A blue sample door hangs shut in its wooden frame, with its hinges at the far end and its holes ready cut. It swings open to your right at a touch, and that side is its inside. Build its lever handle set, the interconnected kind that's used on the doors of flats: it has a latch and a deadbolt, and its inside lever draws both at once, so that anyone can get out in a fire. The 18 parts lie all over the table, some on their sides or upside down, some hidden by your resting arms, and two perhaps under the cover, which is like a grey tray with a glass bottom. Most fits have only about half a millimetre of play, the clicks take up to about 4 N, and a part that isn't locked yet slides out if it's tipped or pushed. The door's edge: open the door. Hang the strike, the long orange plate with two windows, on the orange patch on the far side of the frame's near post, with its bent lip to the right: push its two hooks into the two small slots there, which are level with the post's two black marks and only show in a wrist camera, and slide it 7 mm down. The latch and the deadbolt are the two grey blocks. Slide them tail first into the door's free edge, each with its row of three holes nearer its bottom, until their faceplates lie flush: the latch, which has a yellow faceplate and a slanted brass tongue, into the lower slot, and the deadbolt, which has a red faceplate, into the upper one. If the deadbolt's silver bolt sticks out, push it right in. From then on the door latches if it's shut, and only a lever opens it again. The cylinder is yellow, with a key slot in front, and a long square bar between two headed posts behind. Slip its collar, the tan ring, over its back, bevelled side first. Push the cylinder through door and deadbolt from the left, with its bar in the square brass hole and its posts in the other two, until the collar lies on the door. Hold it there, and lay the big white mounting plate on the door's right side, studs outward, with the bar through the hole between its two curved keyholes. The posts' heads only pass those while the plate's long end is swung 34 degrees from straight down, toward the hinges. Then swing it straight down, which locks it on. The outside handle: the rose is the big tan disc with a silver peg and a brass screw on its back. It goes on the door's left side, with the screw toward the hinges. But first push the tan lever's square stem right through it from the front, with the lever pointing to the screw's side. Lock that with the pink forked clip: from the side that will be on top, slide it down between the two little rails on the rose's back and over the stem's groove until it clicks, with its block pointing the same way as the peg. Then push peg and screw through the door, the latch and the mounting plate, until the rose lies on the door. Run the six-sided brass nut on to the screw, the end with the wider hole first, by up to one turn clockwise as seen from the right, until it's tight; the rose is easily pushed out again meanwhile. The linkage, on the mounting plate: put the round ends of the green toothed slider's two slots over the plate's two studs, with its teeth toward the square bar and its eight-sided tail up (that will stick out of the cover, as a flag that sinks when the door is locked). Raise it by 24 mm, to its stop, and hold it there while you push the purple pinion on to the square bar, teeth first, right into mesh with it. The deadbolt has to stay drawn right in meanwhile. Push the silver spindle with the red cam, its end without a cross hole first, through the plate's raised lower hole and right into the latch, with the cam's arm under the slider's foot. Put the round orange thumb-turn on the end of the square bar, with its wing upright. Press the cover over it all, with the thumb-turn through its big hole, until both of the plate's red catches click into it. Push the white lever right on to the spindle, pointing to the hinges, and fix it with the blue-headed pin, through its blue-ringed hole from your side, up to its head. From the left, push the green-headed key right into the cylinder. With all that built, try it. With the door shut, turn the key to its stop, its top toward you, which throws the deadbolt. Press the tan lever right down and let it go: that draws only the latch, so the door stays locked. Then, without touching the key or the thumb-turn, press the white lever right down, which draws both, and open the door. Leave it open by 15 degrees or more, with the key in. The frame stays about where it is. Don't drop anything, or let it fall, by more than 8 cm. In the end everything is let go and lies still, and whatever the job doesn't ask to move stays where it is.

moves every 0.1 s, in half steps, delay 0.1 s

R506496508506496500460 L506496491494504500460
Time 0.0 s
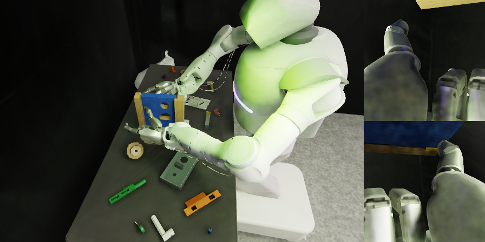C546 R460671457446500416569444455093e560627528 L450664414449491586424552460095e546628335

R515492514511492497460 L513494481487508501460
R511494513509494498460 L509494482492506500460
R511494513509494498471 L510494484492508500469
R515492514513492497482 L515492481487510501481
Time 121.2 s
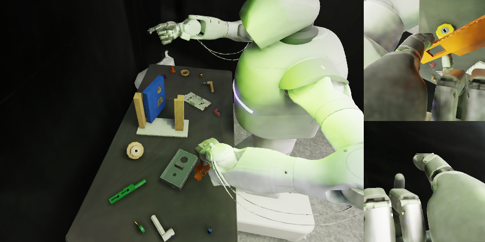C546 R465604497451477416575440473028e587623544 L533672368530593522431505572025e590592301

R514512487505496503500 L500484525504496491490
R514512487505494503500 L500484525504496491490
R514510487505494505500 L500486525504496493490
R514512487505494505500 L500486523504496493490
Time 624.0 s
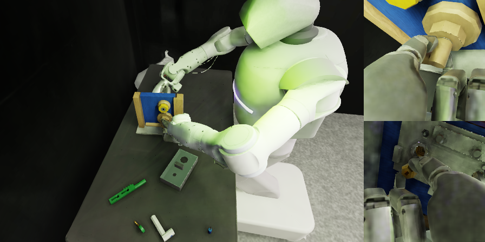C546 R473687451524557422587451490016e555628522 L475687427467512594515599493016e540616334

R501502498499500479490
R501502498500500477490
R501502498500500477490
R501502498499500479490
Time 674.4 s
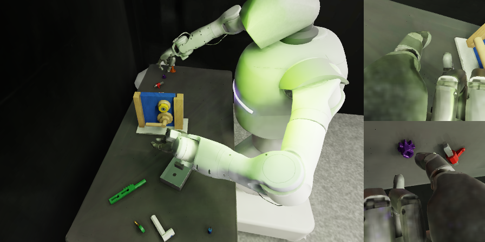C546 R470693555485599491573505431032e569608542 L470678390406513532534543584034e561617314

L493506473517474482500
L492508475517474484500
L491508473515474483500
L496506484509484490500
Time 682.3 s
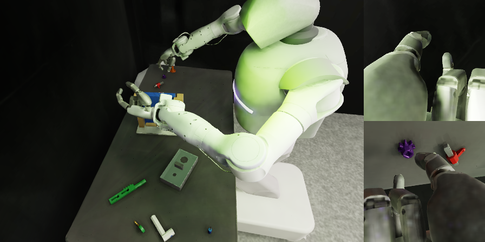C546 R470693555485599491573505431032e569608542 L445622414453447571426568502034e544620332

L532500535442516538500e490458491
L532508529442516538500e492458492
L532516521442514538500e494458490
L530524512442514538500e497460489
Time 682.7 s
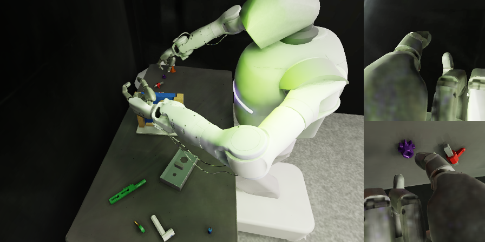C546 R470693555485599491573505431032e569608542 L451623421474470592411545489034e542612330

L528530505443514537500e499460489
L524534496443514537500e501460490
L522538487445514535500e503460490
L520542478445512535500e505460489
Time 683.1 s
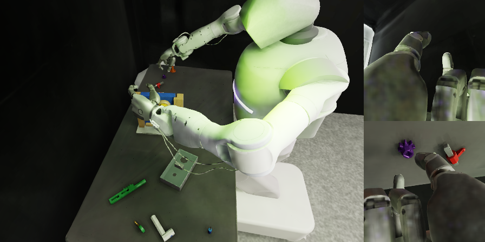C546 R470693555485599491573505431032e569608542 L458630423489511599401508488034e542602328

L516544469448512534500e507462489
L515542460448514532500e507462489
L512542454448512532500e509464488
L510542447450512532500e511466489
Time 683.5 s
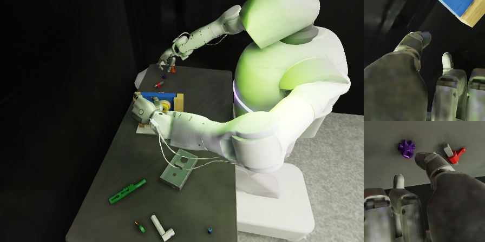C546 R470693555485599491573505431032e569608542 L462640416491547588402481501034e543594326

L507542442451514528500e511468490
L505540435452512526500e513468491
L506536431454512525500e515470490
L504534429456512526500e515472490
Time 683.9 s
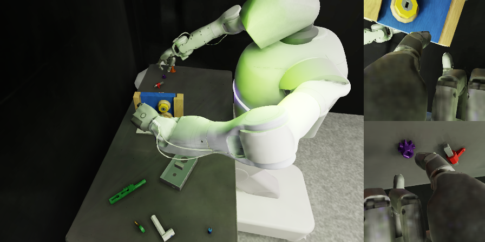C546 R470693555485599491573505431032e569608542 L464650403486574566409464521034e546588323

L503530426456512524500e515474491
L505528425459512520500e515474490
L505524425462512519500e517476490
L503522424462512517500e517478492
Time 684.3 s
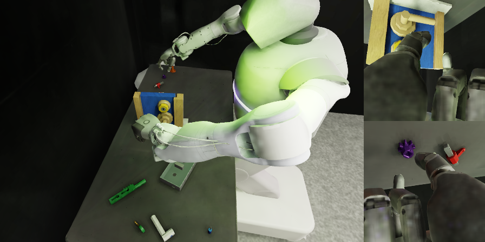C546 R470693555485599491573505431032e569608542 L466657387478588541418460542034e549582321

L503518424463512515500e517480492
L505516427465512516500e517480492
L507514427467510514500e517482492
L508510432470510511500e517484492
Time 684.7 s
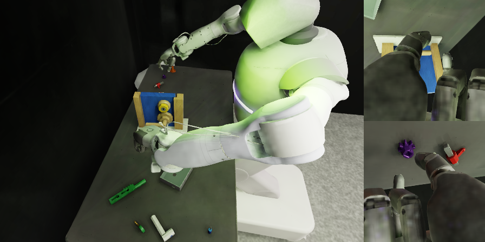C546 R470693555485599491573505431032e569608542 L467662371470594518428465559034e552578320

L507508436473510509500e515486491
L508508440475510510500e514488493
L507506442477508508500e514488493
L508506448480508507500e512490495
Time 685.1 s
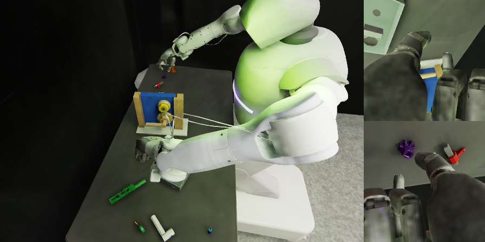C546 R470693555485599491573505431032e569608542 L469664357464593501435474571034e555575318

L508504453480508505500e512490495
L507502456482506506500e512492495
L506502462484506504500e509494496
L506502469489506503500e507494496
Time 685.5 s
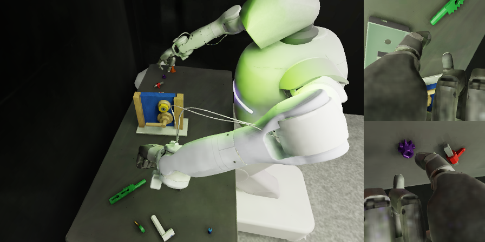C546 R470693555485599491573505431032e569608542 L470665348460591491439481577034e557573317

L507502475491504502500e507496498
L505500481493502502500e505496497
L502500486493502502500e504498499
L502500492e502500499
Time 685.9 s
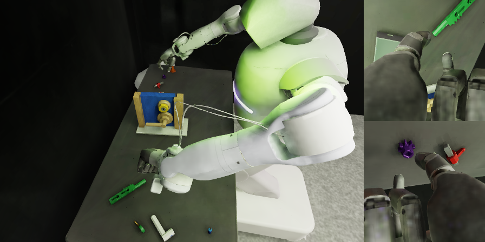C546 R470693555485599491573505431032e569608542 L471666343458590485442486580034e559572317

Le500500500
hold
hold
hold
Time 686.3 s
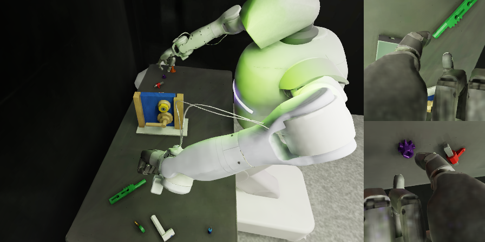C546 R470693555485599491573505431032e569608542 L472666341458589484442487581034e559572317

hold
L496510507
L492518514499500502500
L492524514497500503500
L496516509
L496516509497500503500
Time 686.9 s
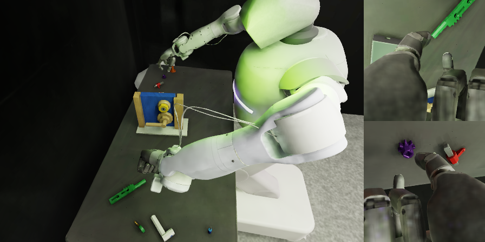C546 R470693555485599491573505431032e569608542 L470669344456588483442487581034e557573318

L493520513
L494524515497502503500
L494524515
L494524515497500503500
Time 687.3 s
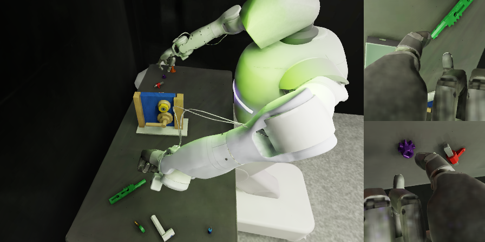C546 R470693555485599491573505431032e569608542 L469673347454587482443487581034e553575320

L496516509
L496518509498500501500
L493522513497500503500
L492524514
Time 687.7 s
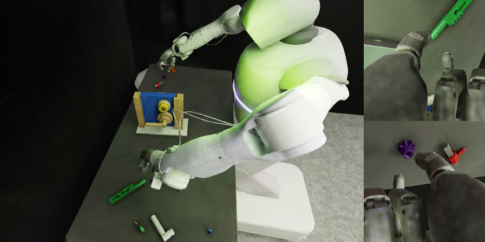C546 R470693555485599491573505431032e569608542 L467677349452585480443487581034e550576322

L492524514497500503500
L494524515497500505500
L494524515
L495518511498500501500e479504523
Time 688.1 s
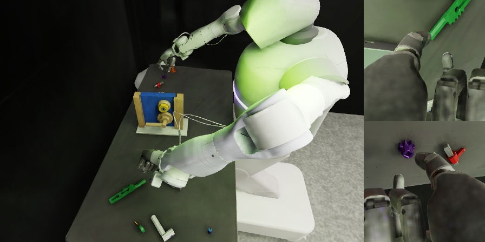C546 R470693555485599491573505431032e569608542 L466682352449583479444486582034e546579325

L496518509497500503500e479502525
L493518511
L495518511498500501500
L495516511497500503500
